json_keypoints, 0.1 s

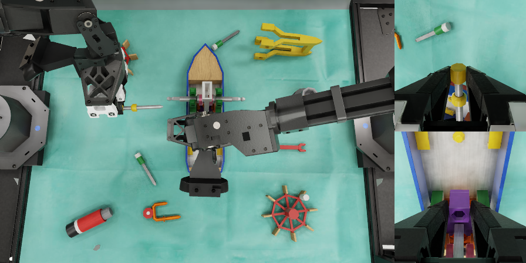R -14 -11 74, 19 -1 -98, 2 100 0, 17. L 21 169 148, -39 2 -92, 92 7 -39, 13. Camera -133 2 687, 19 1 -98, 1 -100 -1
{"right": {"points": [-36.8, -10.4, 191.8, -14.2, -29.8, 74.1, -13.2, 7.5, 74.0]}, "left": {"points": [68.6, 166.7, 258.4, 36.5, 170.1, 141.6, 6.0, 167.9, 154.6]}}

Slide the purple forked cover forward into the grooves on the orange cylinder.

{"right": {"points": [-47.4, -11.3, 193.6, -29.4, -22.6, 74.9, -29.2, -0.3, 74.9]}, "left": {"points": [68.6, 166.8, 258.2, 30.4, 169.8, 144.0, 12.0, 168.4, 151.9]}}
